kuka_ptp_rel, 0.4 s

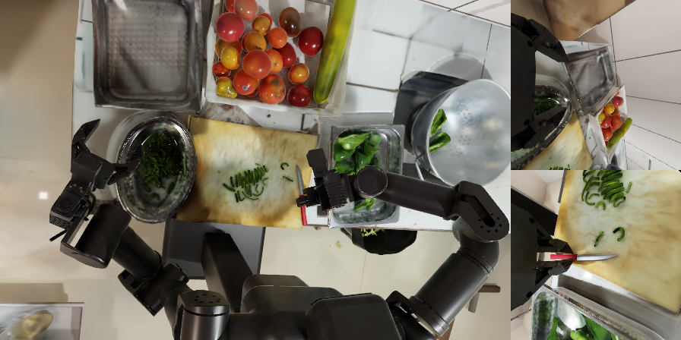R joints 83 -143 -54 -116 -170 29 -63, 209 -126 159, -34 -10 -93, 27 -96 0, 15. L joints 4 8 48 -129 -30 47 -91, 370 443 272, 75 -32 -59, -38 -92 2, 103. Camera 385 339 1195, -8 -26 -96, 14 -96 25

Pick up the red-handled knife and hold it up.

R: PTP_REL {A1 -5.04, A2 2.59, A3 -1.40, A4 -4.36, A5 -5.63, A6 0.47, A7 -3.69}
R: GRIP(0.0)
